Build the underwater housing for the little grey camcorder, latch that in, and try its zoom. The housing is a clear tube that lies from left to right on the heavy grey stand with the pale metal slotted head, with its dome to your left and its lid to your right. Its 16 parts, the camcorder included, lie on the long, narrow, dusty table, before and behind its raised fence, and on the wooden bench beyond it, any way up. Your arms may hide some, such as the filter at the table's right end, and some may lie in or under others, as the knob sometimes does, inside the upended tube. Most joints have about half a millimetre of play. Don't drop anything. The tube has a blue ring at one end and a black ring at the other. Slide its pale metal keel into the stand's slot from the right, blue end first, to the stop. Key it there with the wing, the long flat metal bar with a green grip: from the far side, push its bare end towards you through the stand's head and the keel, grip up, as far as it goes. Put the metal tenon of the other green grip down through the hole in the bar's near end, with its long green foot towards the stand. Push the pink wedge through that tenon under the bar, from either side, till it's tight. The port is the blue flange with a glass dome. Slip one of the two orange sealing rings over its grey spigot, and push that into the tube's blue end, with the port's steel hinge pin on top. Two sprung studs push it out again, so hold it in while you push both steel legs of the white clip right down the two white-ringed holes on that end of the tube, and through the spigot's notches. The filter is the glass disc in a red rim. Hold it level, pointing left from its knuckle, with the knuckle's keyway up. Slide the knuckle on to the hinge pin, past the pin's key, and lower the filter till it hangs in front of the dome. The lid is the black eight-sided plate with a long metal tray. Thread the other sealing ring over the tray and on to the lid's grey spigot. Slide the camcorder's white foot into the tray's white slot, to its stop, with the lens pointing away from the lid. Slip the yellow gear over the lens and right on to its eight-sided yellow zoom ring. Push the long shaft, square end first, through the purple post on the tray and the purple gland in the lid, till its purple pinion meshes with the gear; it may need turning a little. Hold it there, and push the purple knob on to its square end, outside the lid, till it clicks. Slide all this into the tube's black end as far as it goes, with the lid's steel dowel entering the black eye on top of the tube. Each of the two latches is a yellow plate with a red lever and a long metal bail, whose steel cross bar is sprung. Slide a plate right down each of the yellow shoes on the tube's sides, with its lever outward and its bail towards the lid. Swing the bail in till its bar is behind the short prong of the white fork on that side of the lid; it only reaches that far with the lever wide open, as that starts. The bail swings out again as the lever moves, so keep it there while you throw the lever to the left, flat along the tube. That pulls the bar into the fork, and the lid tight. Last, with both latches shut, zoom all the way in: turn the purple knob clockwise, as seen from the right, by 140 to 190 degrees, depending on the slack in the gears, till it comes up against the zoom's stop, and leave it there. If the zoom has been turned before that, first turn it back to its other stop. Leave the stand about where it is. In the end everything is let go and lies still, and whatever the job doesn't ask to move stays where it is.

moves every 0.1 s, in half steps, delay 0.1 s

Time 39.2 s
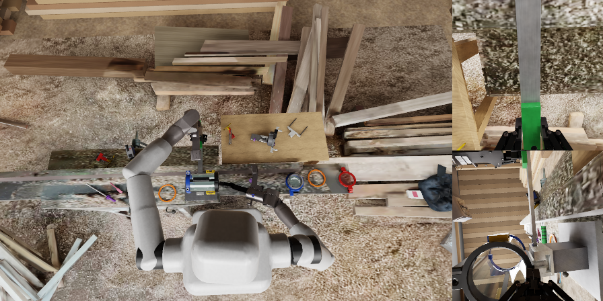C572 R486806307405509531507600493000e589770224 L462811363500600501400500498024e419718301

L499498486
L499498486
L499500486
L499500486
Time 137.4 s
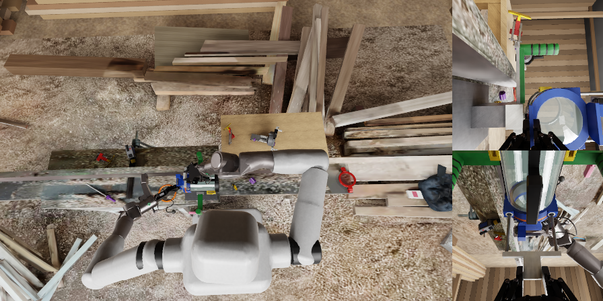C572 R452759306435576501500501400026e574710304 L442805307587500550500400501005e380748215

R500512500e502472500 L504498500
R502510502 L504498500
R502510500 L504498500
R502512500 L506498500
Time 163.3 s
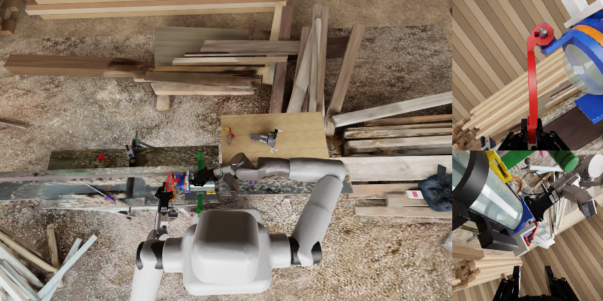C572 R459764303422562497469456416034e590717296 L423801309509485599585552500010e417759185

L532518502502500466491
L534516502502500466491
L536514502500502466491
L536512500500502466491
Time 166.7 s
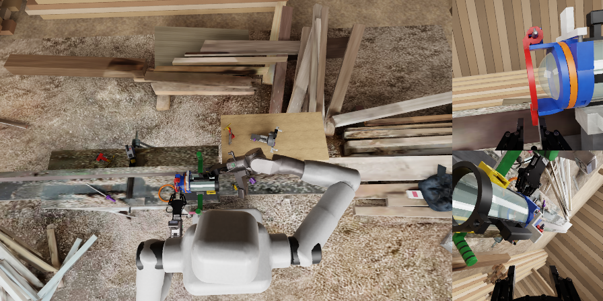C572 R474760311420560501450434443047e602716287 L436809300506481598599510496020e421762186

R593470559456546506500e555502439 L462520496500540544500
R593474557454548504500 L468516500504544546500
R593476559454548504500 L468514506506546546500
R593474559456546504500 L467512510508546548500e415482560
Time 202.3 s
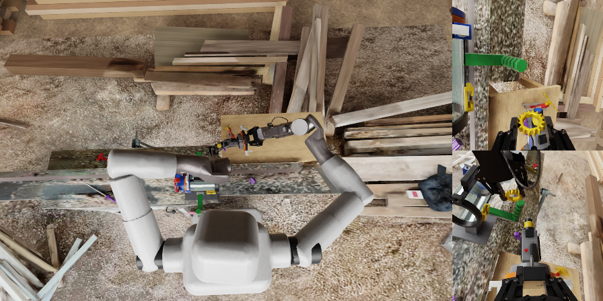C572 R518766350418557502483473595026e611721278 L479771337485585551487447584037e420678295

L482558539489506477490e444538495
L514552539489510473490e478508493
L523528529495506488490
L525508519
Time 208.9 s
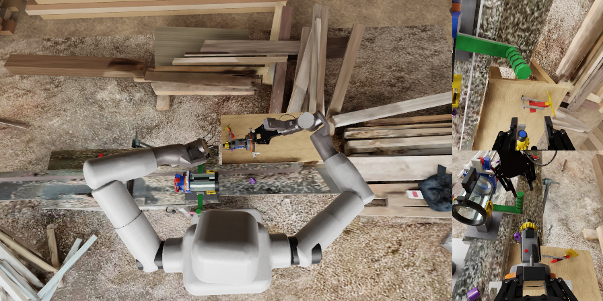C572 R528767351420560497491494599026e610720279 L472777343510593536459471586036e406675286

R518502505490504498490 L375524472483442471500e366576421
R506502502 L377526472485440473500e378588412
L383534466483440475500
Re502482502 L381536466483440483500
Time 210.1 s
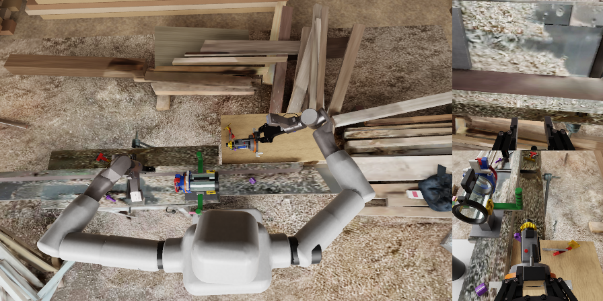C572 R530767352420560495493500600026e609717280 L399799320507599513401508487036e367704243

R504500502 L386550446480446501500
L389550445480444499500
L389552443482444499500
L389554443484444501500
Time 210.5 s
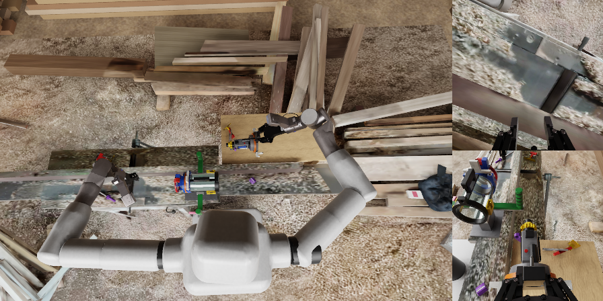C572 R531767352420560495493500600026e610715280 L377809309505600501414505450036e366707237

L389556439488446501500
L389554437492448502500
Re502484500 L401544441496456502500
Re500482502 L411532446500464504500
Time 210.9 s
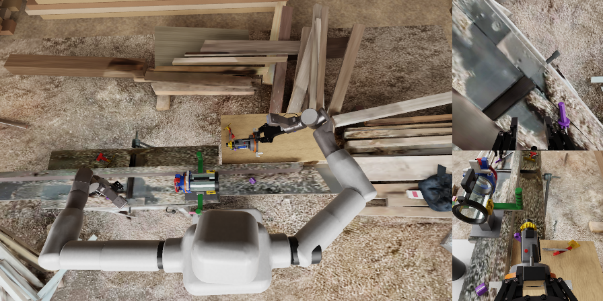C572 R530767352420560495494500600026e610714280 L355819298506600497438501421036e366709235

L436520459500476502500
L454512468500484502500
L479506485500492502500
L492502494
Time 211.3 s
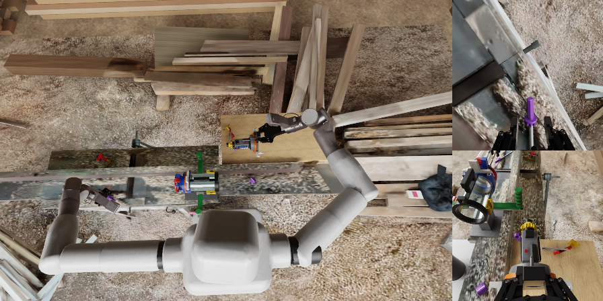C572 R531767352420560495494500600026e610712281 L344823291504600498451500413036e366709233

hold
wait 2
L504518502
L510534504500504500500
L510548496
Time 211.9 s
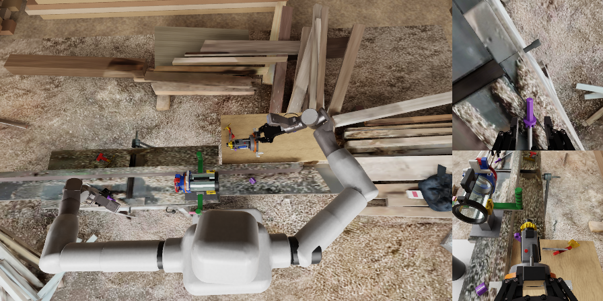C572 R531767352420560495494500600026e610712281 L344825292504600499452501412036e366709235

L504554492
L500542490
L496528490e502518508
L498514494498500500464e500516494
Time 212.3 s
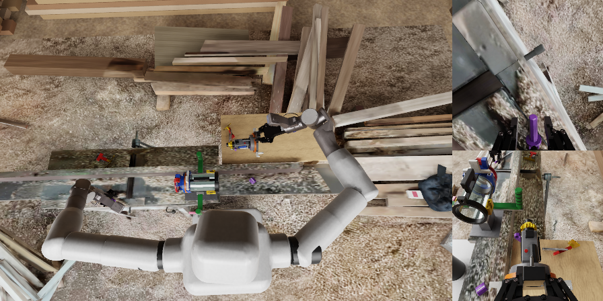C572 R531767352420560495494500600026e610712281 L345834292504600498450500413036e367709242

L500504496500498498464
L498500496500500500479
L498500500500500500490
L500500500500500500490
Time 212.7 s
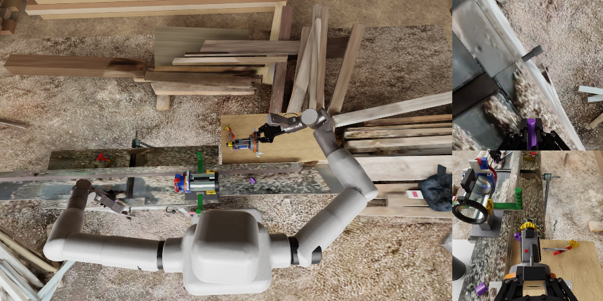C572 R531767352420560495494500600026e610712281 L345835291504600497450500413011e367711241

L500500500500500500490
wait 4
L500474502
L500450502
L506412498506498500490
L512386493508500500490
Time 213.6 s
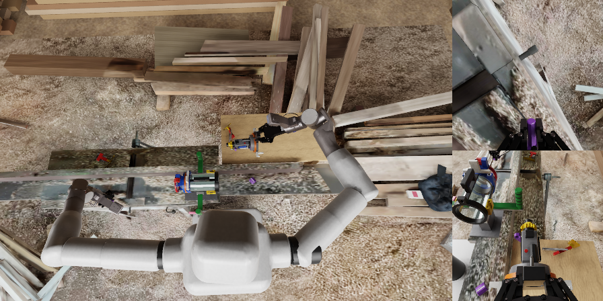C572 R531767352420560495494500600026e610712281 L345828289503600496450498413011e366710235

L528396499514518503490
L540414506518538509490
L561448523515554511490e510490450
L572474546515562511490e503482488
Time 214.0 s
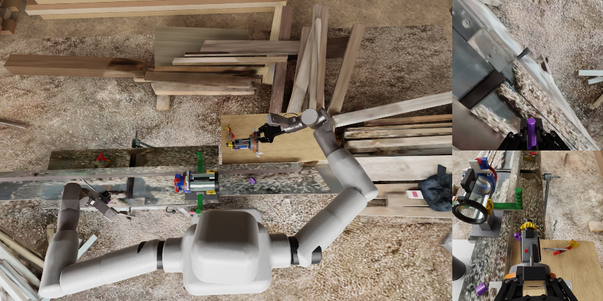C572 R531767352420560495494500600026e610712281 L350810289498600503435501424011e368711215

L592488552514568507490
L601488559514568505490
L611480565516570505490
L619476564516570503490
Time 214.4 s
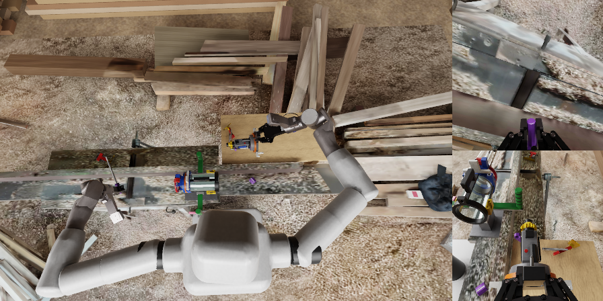C572 R531767352420560495494500600026e610712281 L368806300496599516406502465011e368710216

L623468560516568503490
L621462560516568507490
L621452556518568509490e494490546
L620444552518568509490
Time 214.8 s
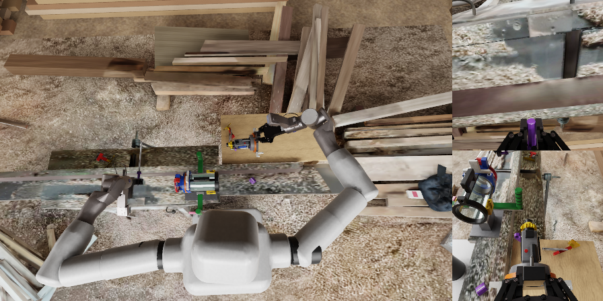C572 R531767352420560495494500600026e610712281 L391799313502596528401498515011e366709223

L614444542515566513490
L608442539515566517490
L600442539513566523490
L592444537513564527490
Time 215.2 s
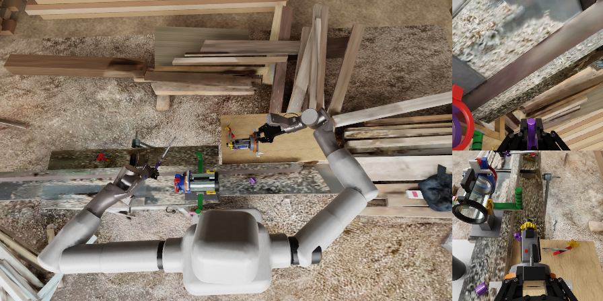C572 R531767352420560495494500600026e610712281 L413788322507593536421483559011e366708235

L588452540509564528490
L584462542504562532490
L594482549502558536490
L605498555500554538490
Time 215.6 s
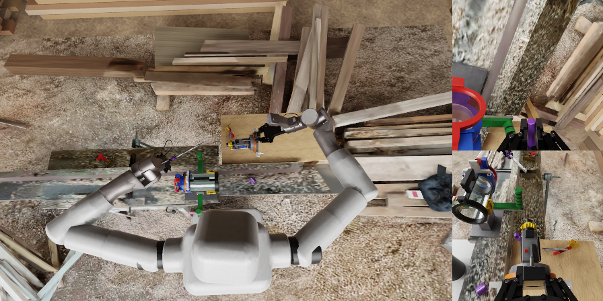C572 R531767352420560495494500600026e610712281 L431780330503592538461466585011e371706255

L606514545499542530490
L596522537499530522490
L571522525497516512490e571472573
L549518516498506504490e552476547
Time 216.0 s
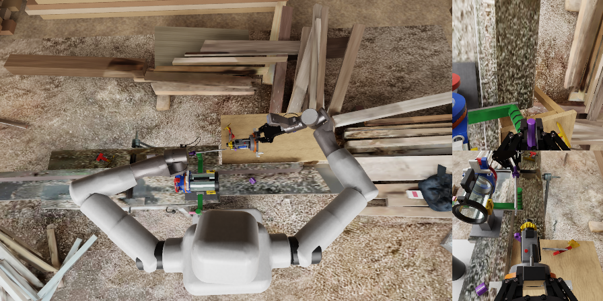C572 R531767352420560495494500600026e610712281 L451782338496593537492463592011e386699281

L517506515
L504500506
hold
hold
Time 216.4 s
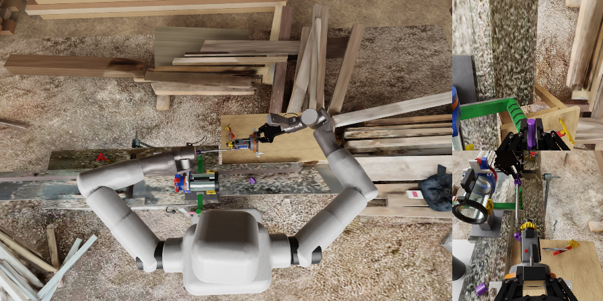C572 R531767352420560495494500600026e610712281 L455784340495593537494463593011e392697286

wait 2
L510508502
L520514507498502500490
L516510505e519488513
L506502502e512486507
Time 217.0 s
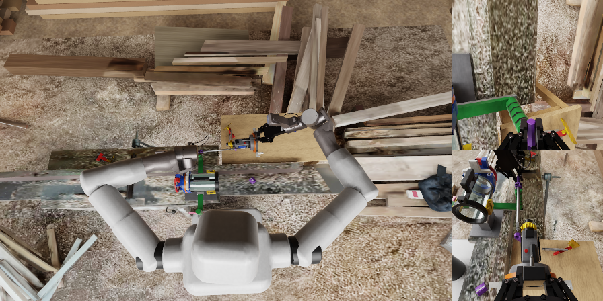C572 R531767352420560495494500600026e610712281 L458785341496593536494464593011e393697287

L496498504
hold
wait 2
L502500502
L506500502
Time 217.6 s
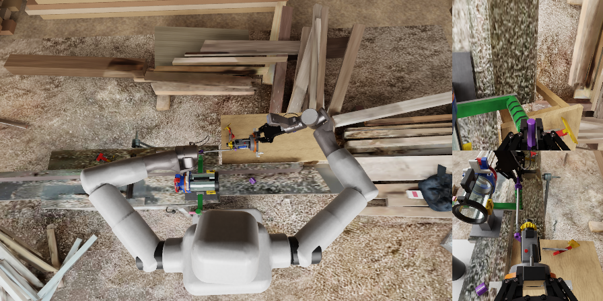C572 R531767352420560495494500600026e610712281 L458785341496593536495464593011e395695288

L510500502e518480507
L512500501e522472509
L510498504
L512498503
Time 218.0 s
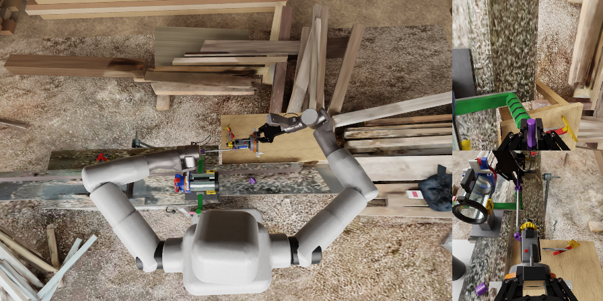C572 R531767352420560495494500600026e610712281 L460785341496593536494463593011e397692289

L512500501
L514500501e522478509
L516500501e528470509
L514496505
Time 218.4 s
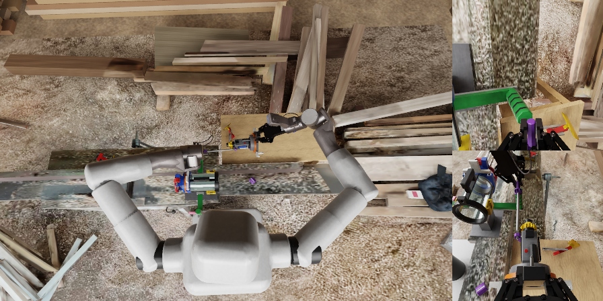C572 R531767352420560495494500600026e610712281 L463786341496593536494464593011e400690290

L508498502
L508500500
L512500501e524474505
L510500500e528466503
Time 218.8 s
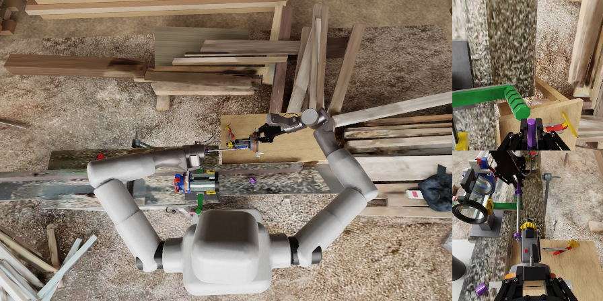C572 R531767352420560495494500600026e610712281 L465786342496593536494464593011e403688291

L506498506
L510500502
L514500501
L516500501e530474505
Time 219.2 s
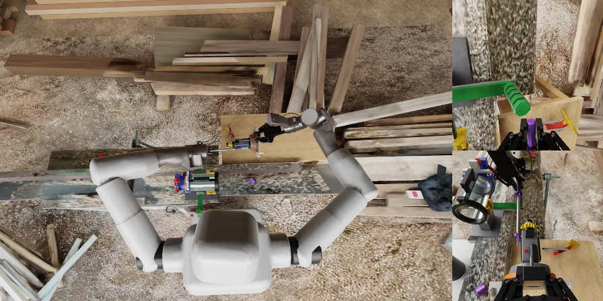C572 R531767352420560495494500600026e610712281 L467785342496593537495463593011e407684292

L518500501e536468504
L512496505
L512498503
L512500503
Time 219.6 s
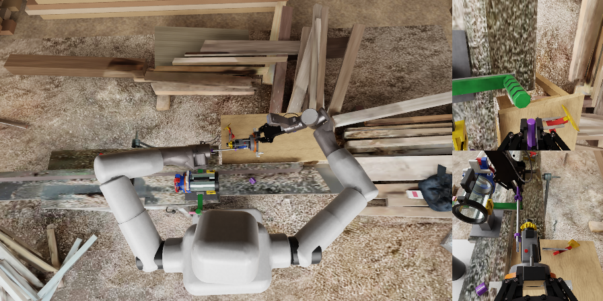C572 R531767352420560495494500600026e610712281 L470785342496593536495463593011e412680293

L514500501e526482503
L516500501e530478501
L514498505
L514500503
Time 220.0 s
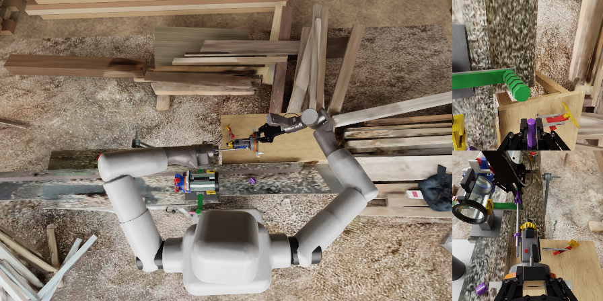C572 R531767352420560495494500600026e610712281 L473786342496593536495464593011e416678294

L514500501
L516500501
L516500501e524486501
L514500501e526484499
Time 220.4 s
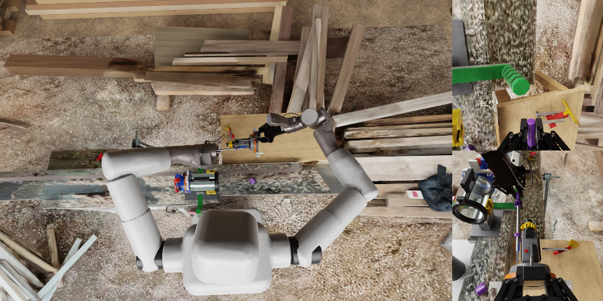C572 R531767352420560495494500600026e610712281 L476786343496593536494464593011e419678295

L510498502
L512500503
L512500501
L514500501
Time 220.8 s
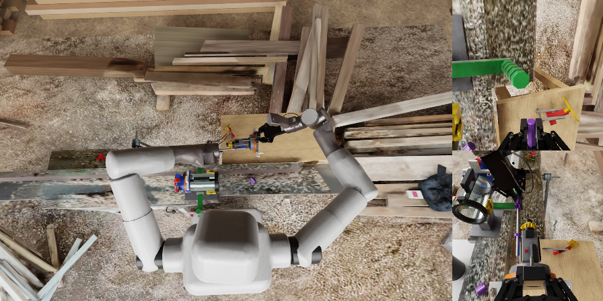C572 R531767352420560495494500600026e610712281 L478786343496593536495463593011e422676295

L516500501
L516500501e522492501
L516500501e522492501
L500500500
